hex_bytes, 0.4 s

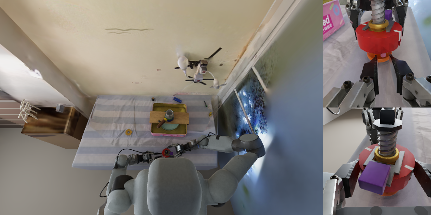R 22 1250 205, -93 32 -20, -21 0 98, 68. L -24 1268 192, 93 31 19, 20 0 -98, 15. Camera 1293, -1 90 43, 100 1 0

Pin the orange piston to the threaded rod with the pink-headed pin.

80080080080080080078C8028007617FF7F6806DC0
